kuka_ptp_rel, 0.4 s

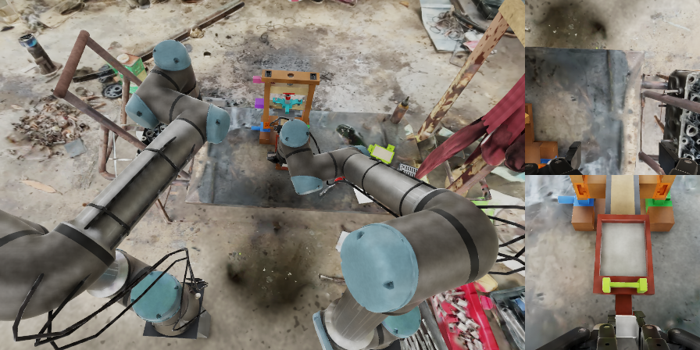R joints 110 -82 118 -145 -96 -161, 487 -20 136, 34 0 -94, 0 -100 0, 21. L joints 67 -100 105 -106 -86 -24, 488 270 303, 20 0 -98, -3 100 -1, 82. Camera -135 47 1015, 54 1 -84, 6 -100 2

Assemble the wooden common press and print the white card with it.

R: PTP_REL {A1 -0.36, A2 0.99, A3 -1.09, A4 0.06, A5 0.12, A6 -0.34}
R: GRIP(0.2)
L: GRIP(82.4)
